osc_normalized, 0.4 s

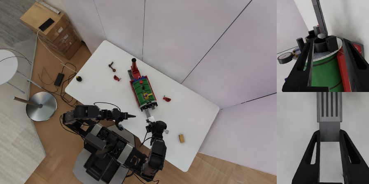R 300 -185 82, 41 49 -77, 78 -62 2, 25. L 259 -51 118, 48 -74 -47, -18 44 -88, 39. Camera 165 -159 1323, 22 14 -97, 53 -85 0

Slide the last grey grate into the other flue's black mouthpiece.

[0.016, 0.028, -0.023, -0.029, -0.017, 0.003, 1.00, 0.000, 0.000, 0.000, 0.000, 0.000, 0.000, 0.18]
